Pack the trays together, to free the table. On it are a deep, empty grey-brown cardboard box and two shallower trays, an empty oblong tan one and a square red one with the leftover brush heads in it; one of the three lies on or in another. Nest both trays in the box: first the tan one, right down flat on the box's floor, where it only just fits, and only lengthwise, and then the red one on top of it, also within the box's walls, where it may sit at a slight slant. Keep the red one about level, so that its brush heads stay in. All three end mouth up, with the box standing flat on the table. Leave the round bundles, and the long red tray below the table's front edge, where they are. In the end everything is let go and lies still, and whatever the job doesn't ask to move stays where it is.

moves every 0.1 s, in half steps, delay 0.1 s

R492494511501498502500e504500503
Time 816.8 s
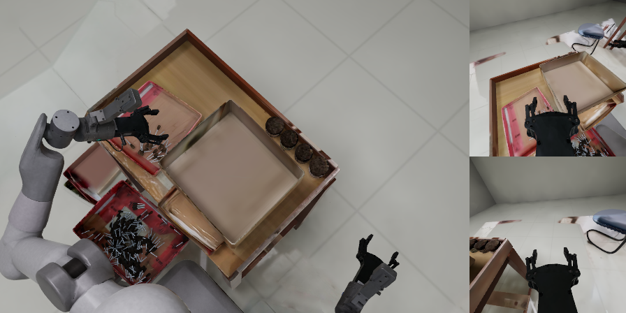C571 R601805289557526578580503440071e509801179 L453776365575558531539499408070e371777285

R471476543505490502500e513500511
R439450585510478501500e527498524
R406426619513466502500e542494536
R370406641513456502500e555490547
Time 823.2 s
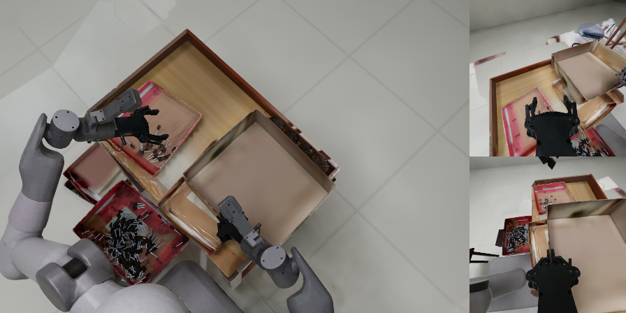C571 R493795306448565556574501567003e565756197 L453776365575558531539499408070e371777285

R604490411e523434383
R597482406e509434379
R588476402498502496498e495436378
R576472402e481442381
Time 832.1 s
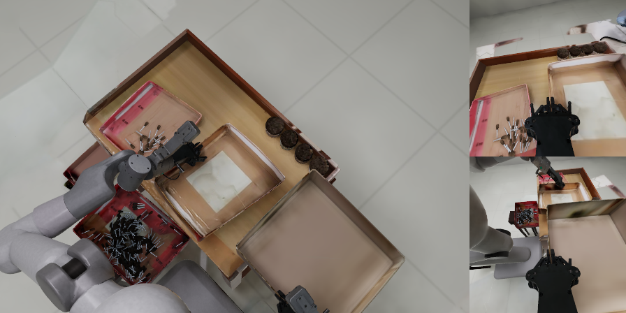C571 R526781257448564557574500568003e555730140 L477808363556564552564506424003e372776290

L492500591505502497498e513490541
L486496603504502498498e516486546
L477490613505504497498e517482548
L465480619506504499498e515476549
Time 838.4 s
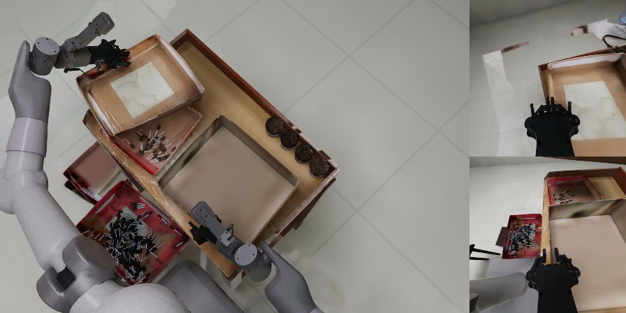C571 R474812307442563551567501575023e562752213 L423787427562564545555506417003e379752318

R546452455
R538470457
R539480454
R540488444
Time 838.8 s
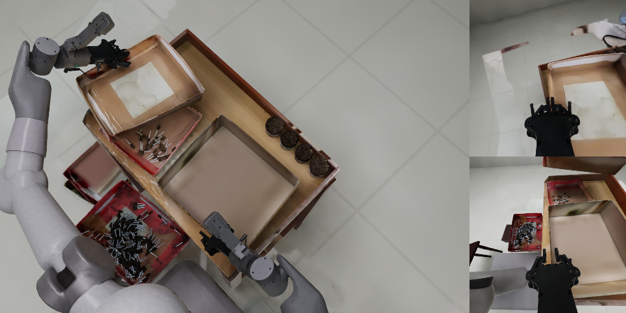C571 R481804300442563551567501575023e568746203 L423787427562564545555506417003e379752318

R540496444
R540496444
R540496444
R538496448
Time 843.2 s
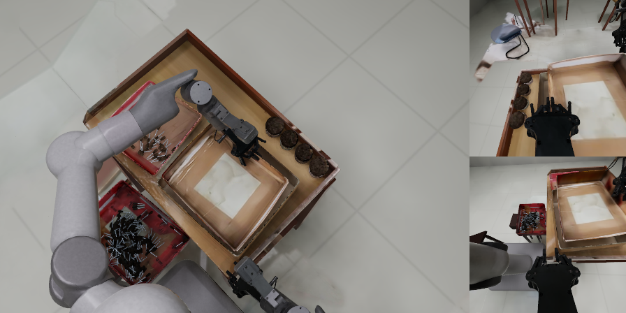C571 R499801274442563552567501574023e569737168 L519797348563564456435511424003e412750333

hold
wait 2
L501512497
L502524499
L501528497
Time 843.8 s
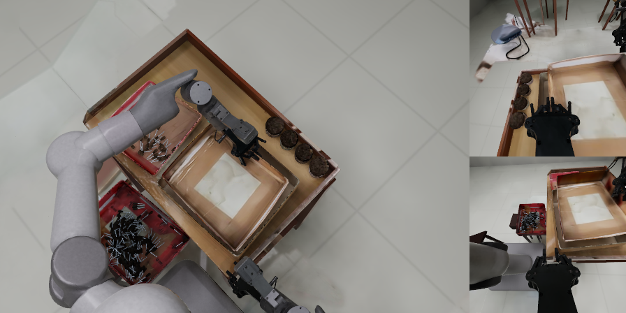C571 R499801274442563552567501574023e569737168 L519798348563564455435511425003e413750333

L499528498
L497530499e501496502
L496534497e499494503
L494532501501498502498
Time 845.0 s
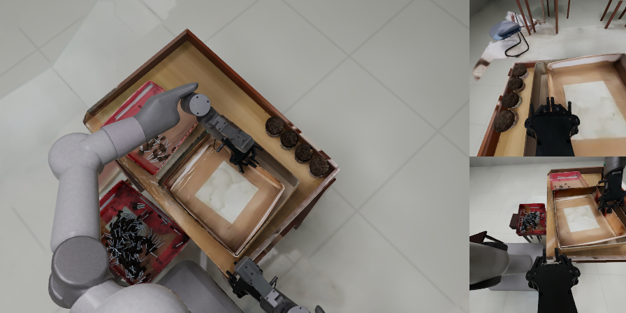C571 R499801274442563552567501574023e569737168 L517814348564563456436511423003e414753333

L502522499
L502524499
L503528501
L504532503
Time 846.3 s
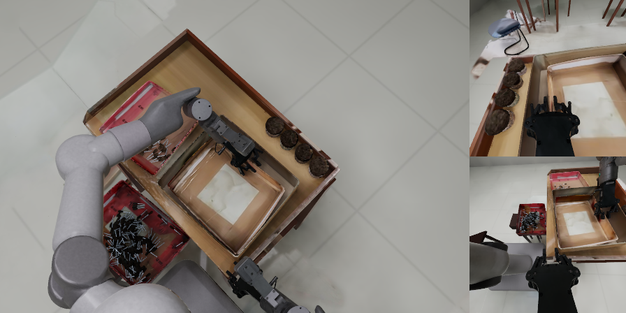C571 R499801274442563552567501574023e569737168 L518821349564563456437511423017e417755332

L496468500
L498466501e489474506
L500466500e490474507
L496470502
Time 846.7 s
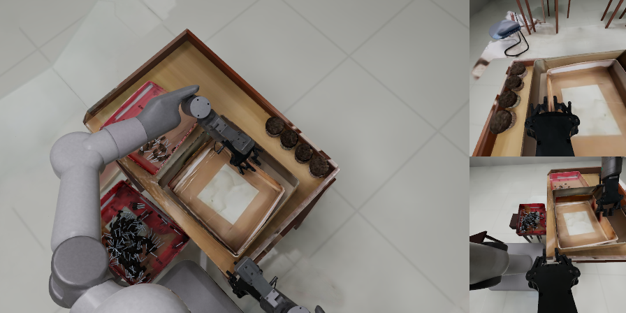C571 R499801274442563552567501574023e569737168 L518816348564563456437511423017e414752333

L498470501
L497470499
L498466501
L498466501
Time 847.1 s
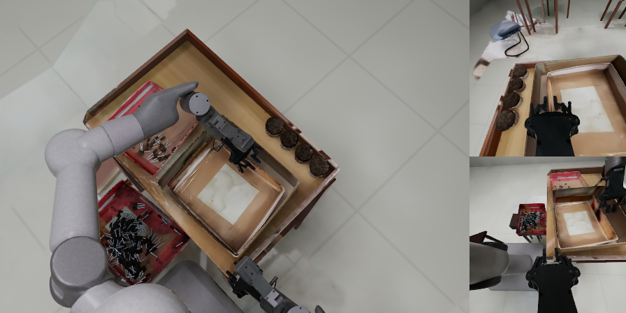C571 R499801274442563552567501574023e569737168 L517810348563564456436510423017e412749334

L500466500
L499466498
L500478500
L499490503
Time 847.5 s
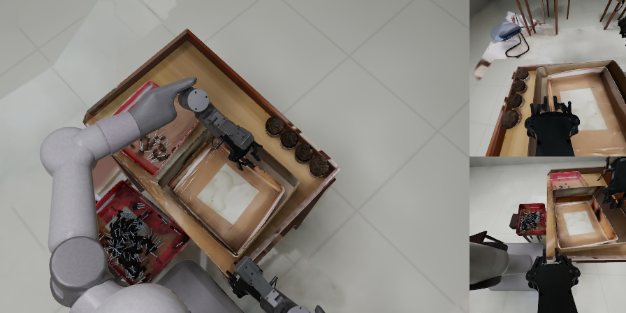C571 R499801274442563552567501574023e569737168 L517805347564564456437511423017e411747334

hold
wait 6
L498500508500496500500e496498500
L488500532498484501500e481494499
L470504566498466501500e460488494
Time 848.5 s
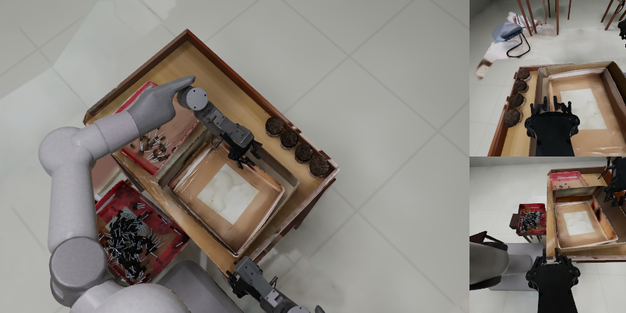C571 R499801274442563552567501574023e569737168 L517804348564563457437511423017e410747334

L447510599496450502500e440480489
L418516622497436504500e425474484
L387520641497426506500e415470473
L350526647496420509500e411468466
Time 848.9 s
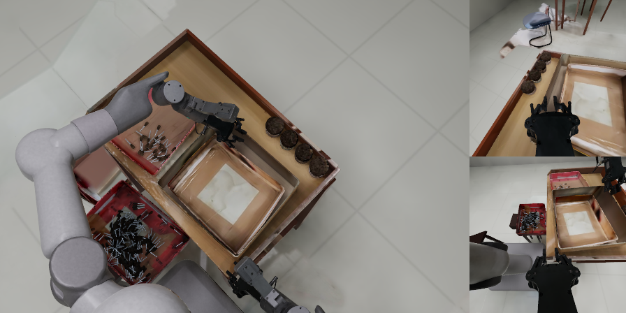C571 R499801274442563552567501574023e569737168 L505805371576563485474508404017e397742331

L317532645498416513500e411466457
L288538629498416517500e412466450
L269540603495420521500e420468445
L265540570494426522500e428468443
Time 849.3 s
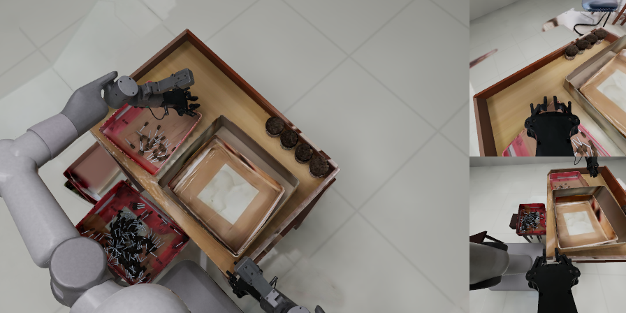C571 R499801274442563552567501574023e569737168 L467810400566570528533507406017e380735322

L277538541494434519500e438472445
L306534516494444519500e451476452
L350528500494458515500e466484462
L414514497498476508500e480492476
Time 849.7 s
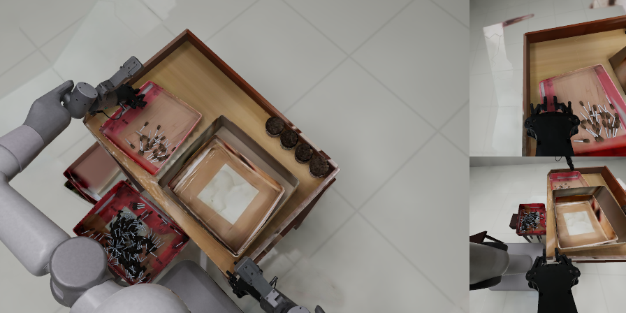C571 R499801274442563552567501574023e569737168 L425817408539578549570510429017e368730312

L465506498497492504500e493496490
L496502497
hold
hold
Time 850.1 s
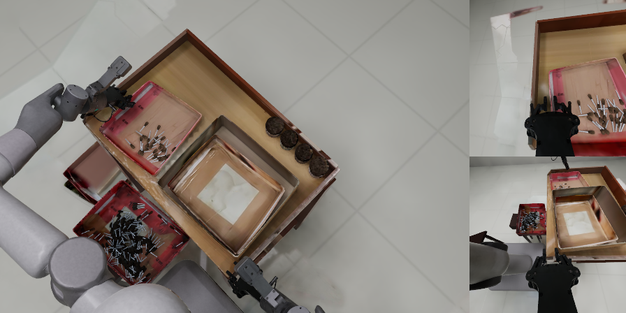C571 R499801274442563552567501574023e569737168 L418818408534579551574511434017e366729310

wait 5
L498512501501500502510
L498524501500500500510
L499532498500500500507
L496522497
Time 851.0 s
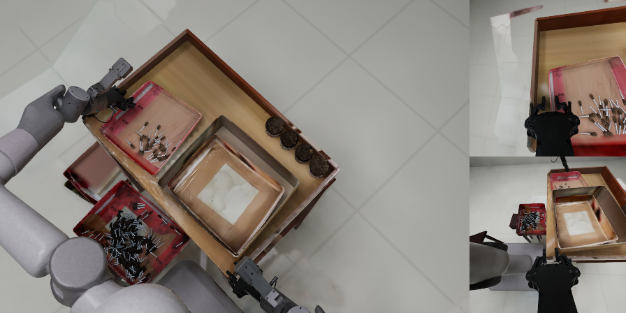C571 R499801274442563552567501574023e569737168 L418821408533579551574511434026e367730311

L499522498
L498526501
L499532498
L497532499
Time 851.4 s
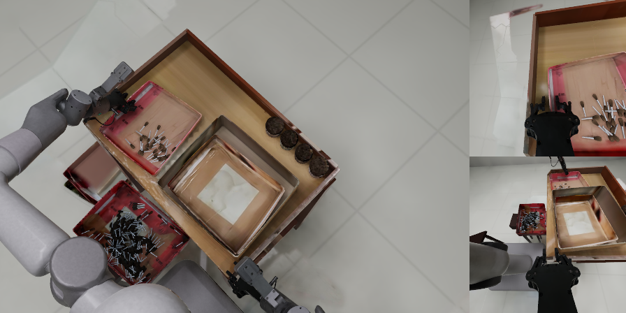C571 R499801274442563552567501574023e569737168 L418825408533579551574511434027e369731313

L499524498
L499514498500500500472
L497504499500498500472
L497502499500498500483
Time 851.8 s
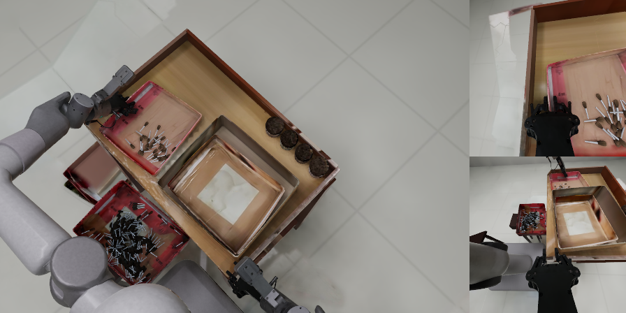C571 R499801274442563552567501574023e569737168 L418829408533579551574511434010e370731314

hold
hold
hold
L500488500
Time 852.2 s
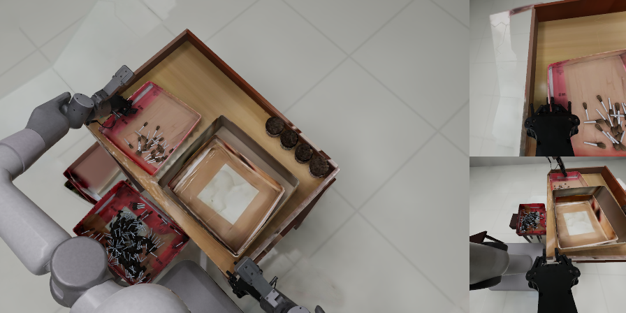C571 R499801274442563552567501574023e569737168 L417829408533580551575512434003e370731314

L500476500
L501466502
L505462504499500498498
L505462504
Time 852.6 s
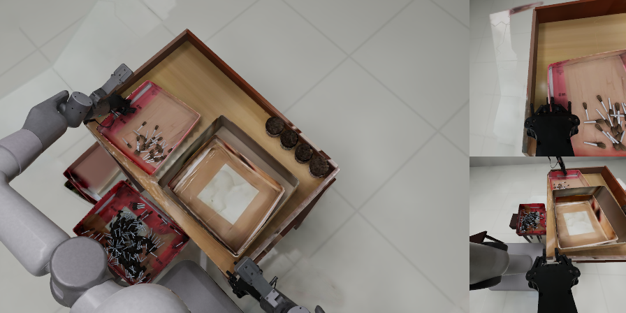C571 R499801274442563552567501574023e569737168 L417826407532580550575511434003e368730312

L503462505
L502464504
L502464504499500498498
L505462504
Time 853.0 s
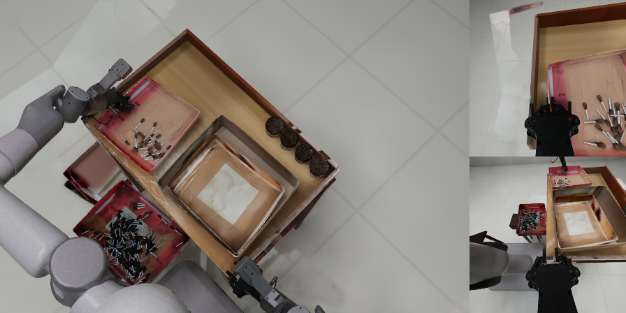C571 R499801274442563552567501574023e569737168 L417820407532581549575511434003e367729310

L505462504
L505464504
L505464504500500500498
L503462505
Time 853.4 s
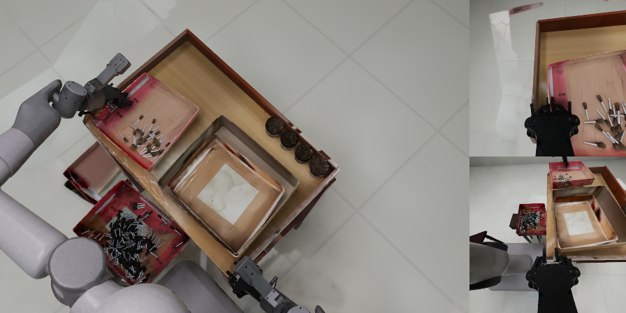C571 R499801274442563552567501574023e569737168 L417814407532581549575510434003e365729309

L505462504
L502464504499500498498
L504464503
L503462505
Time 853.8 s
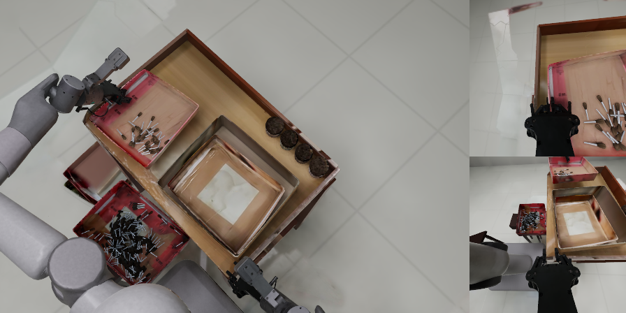C571 R499801274442563552567501574023e569737168 L417808407532582548574510434003e364728307

L502462504
L504474503
L502488504
L501496502
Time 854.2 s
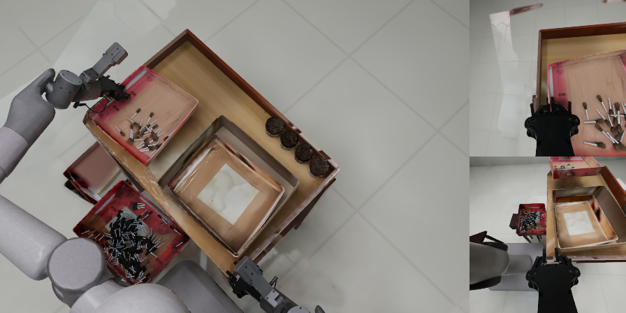C571 R499801274442563552567501574023e569737168 L417803407532582548574510434003e364728307

L501496502
L501496502
L501496502
L501496502
L501496502
L501496502
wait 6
L504500500e502500504
L521498500502502499498e503500505
L544498497503504501498e507500510
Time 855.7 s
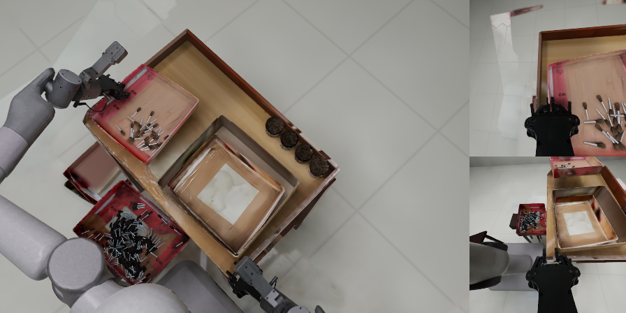C571 R499801274442563552567501574023e569737168 L418802408532581548575510434003e364728307

L571498493506504499498e510502515
L588498486506504499498e514502517
L601498477507506496498e515502519
L611500465507506496498e519504522
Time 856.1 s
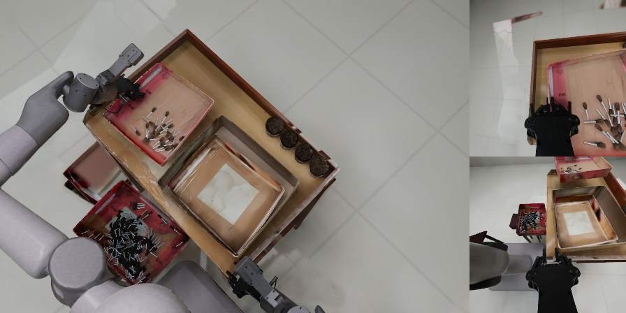C571 R499801274442563552567501574023e569737168 L432801407534578552574512434003e366729309

L614504454505506497498e520508524
L616504442503504496498e522510524
L612504430e522512524
L605508416e521514523
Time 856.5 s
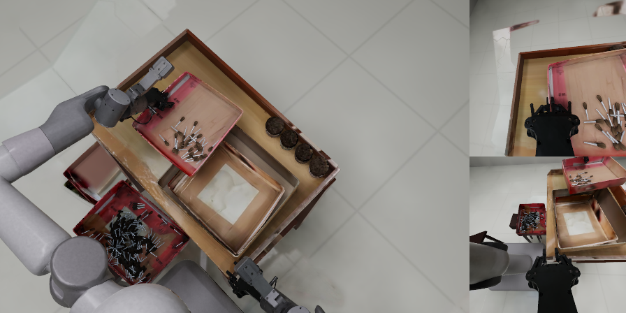C571 R499801274442563552567501574023e569737168 L453800398536576555573513433003e370730314

L595510407498502496498e520516521
L581510402496502497498e518520517
L566512398494502501498e518522516
L552514399492502502498e517526514
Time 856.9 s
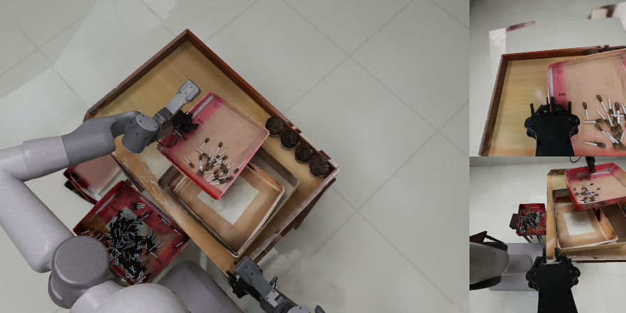C571 R499801274442563552567501574023e569737168 L470801380537576554574512434003e374733318

L539514404493500504498e516526512
L527512411493500504498e514524508
L520508419493502504498e511520508
L510506435493502504498e509516504
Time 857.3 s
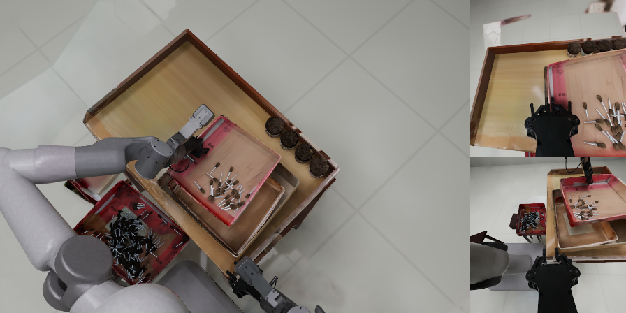C571 R499801274442563552567501574023e569737168 L477803363534579551574511434003e377738320

L508504452e507512505
L504504470498500501498e506508503
L503504485e504506503
L501504493
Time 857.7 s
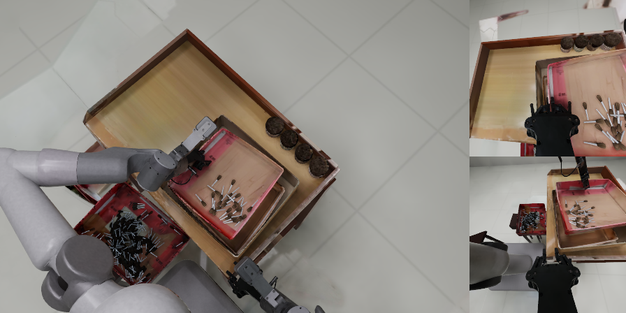C571 R499801274442563552567501574023e569737168 L478803355533581549574510433003e378739320

L500504496
L500502496
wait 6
L500514500
L500524500504500500498
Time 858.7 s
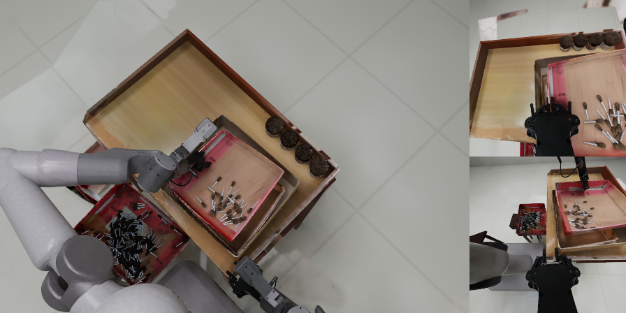C571 R499801274442563552567501574023e569737168 L478804354533581549574510433003e378740320

L501524497
L498526492
L496528493
L493534492
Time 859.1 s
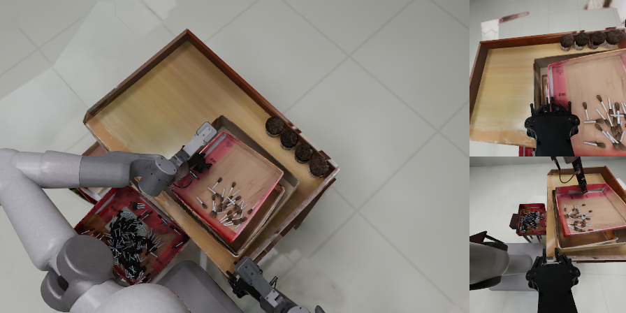C571 R499801274442563552567501574023e569737168 L478808354534579551574511434003e378741320

L493532492
L497530495
L498530496
L499520498498500501516
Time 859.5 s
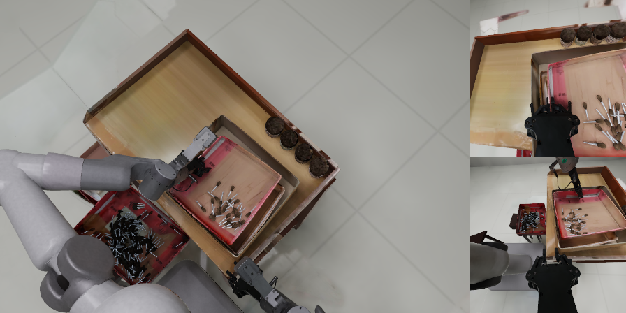C571 R499801274442563552567501574023e569737168 L477813353533579551574511433003e378742320

L499510498498500501516
L500504500500500500512
hold
L499504498
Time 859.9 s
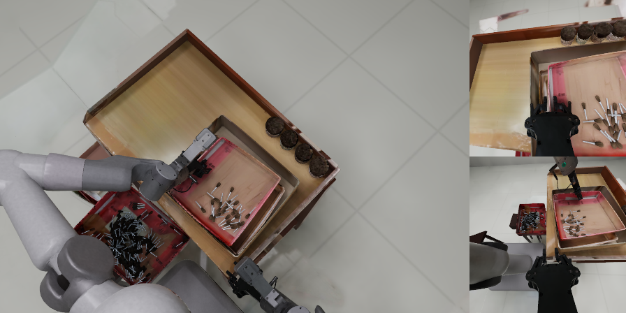C571 R499801274442563552567501574023e569737168 L477815354533579551574511434017e378743320

L499504498
L499504498
L500492496
L500480496
L502470499
L503468501
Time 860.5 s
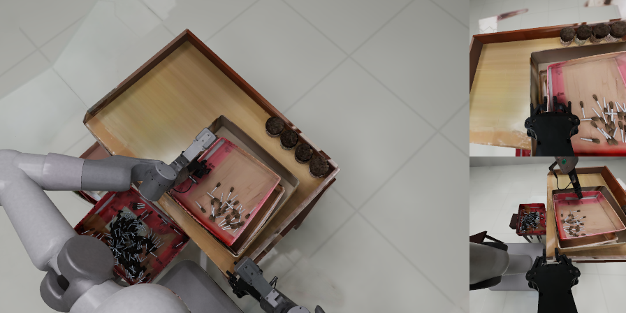C571 R499801274442563552567501574023e569737168 L477813353533580550574511434017e378742320

L502470499
L502482499
L500480500
L502476499
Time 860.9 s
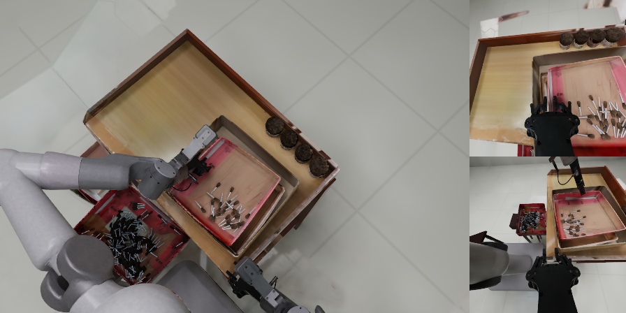C571 R499801274442563552567501574023e569737168 L478808352533580550574511434017e378741320

L503468501
L502470499
L502468499
L503480501
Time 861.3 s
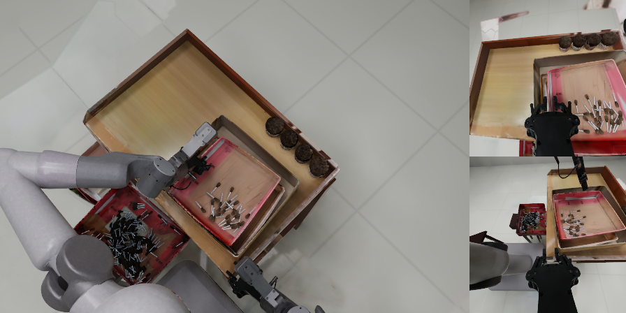C571 R499801274442563552567501574023e569737168 L478802352533580550574511434017e377740320

L501492502
hold
hold
hold
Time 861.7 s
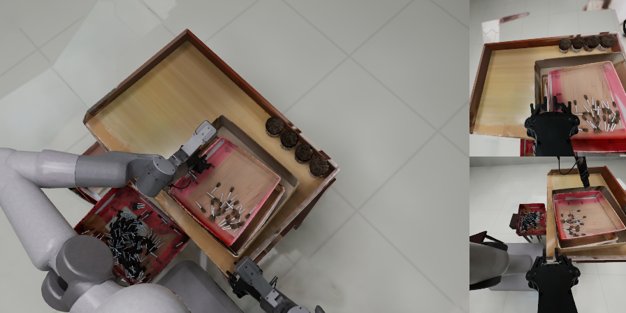C571 R499801274442563552567501574023e569737168 L478800352533580551574511434017e377739320

hold
hold
hold
hold
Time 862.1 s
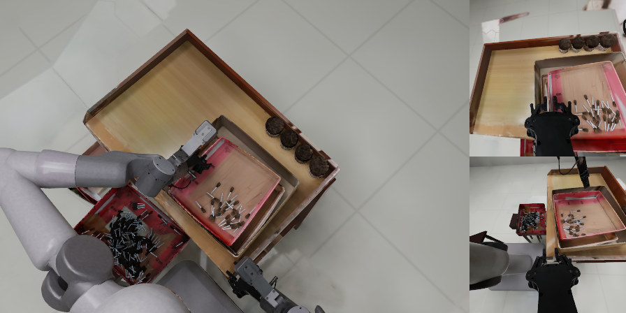C571 R499801274442563552567501574023e569737168 L478800352533580550574511434017e377739320

hold
hold
hold
hold
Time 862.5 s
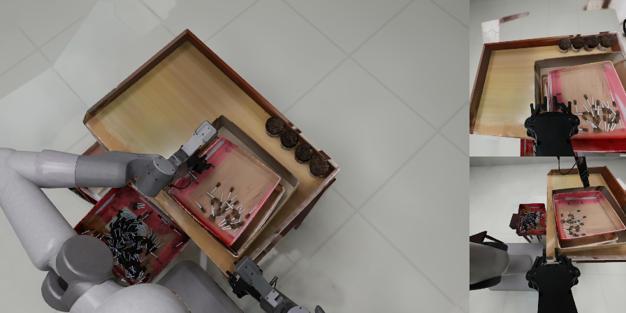C571 R499801274442563552567501574023e569737168 L478800352533580550574511434017e377739320

hold
hold
hold
hold
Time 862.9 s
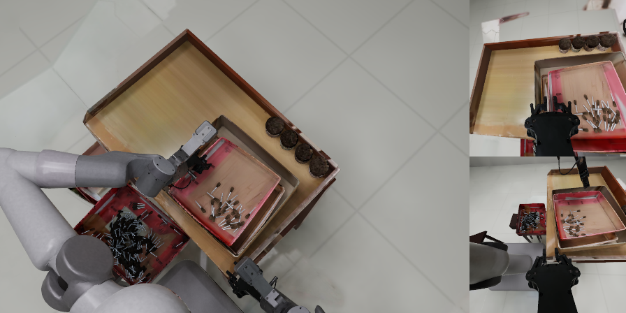C571 R499801274442563552567501574023e569737168 L478800352533580550574511434017e377739320

done
